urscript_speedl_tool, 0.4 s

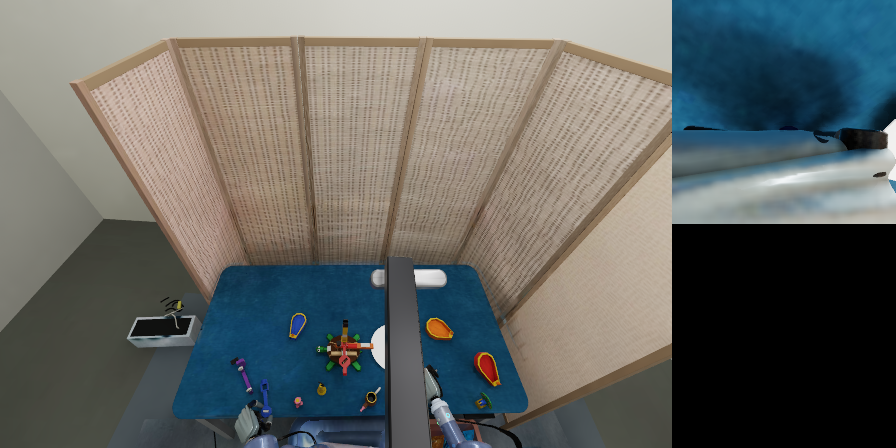R 379 1289 369, 38 87 32, -63 -1 78, 31, tips -34 81 131, -32 135 132, -28 83 92, -42 84 79, -72 97 93. L -258 1251 249, 53 66 53, -76 8 65, 36, tips 18 77 126, 15 136 127, 15 85 84, 29 85 71, 58 99 87. Camera 1302, 0 72 70, 100 0 0

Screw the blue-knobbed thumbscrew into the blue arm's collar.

speedl(in_tool([-0.004, 0.003, 0.005, 0.00, 0.00, 0.00]), a=5) # right
rq_move(202) # right
set_thumb([0.002, 0.006, -0.003]) # right
set_index([0.002, -0.011, -0.003]) # right
set_middle([0.000, 0.000, 0.000]) # right
set_ring([0.000, 0.000, 0.000]) # right
set_little([0.000, 0.000, 0.000]) # right
speedl(in_tool([0.000, 0.000, 0.000, 0.00, 0.00, 0.00]), a=5) # left
rq_move(255) # left
set_thumb([0.000, 0.000, 0.000]) # left
set_index([0.000, 0.000, 0.000]) # left
set_middle([0.000, 0.000, 0.000]) # left
set_ring([0.000, 0.000, 0.000]) # left
set_little([0.000, 0.000, 0.000]) # left
